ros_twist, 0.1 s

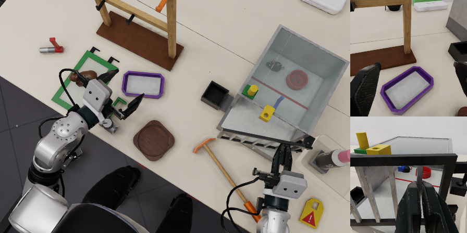R 355 -184 151, 95 32 0, 32 -95 0, 5. L 301 190 127, 95 -20 -24, -21 -98 1, 82. Camera 145 -36 849, 20 12 -97, 52 -85 0

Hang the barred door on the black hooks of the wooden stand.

right_twist: {linear: {x: -0.004, y: 0.017, z: 0.010}, angular: {x: -0.03, y: -0.05, z: -0.06}}
right_gripper: {position: 0.000}
left_twist: {linear: {x: -0.004, y: -0.011, z: 0.024}, angular: {x: -0.02, y: -0.06, z: 0.02}}
left_gripper: {position: 0.078}
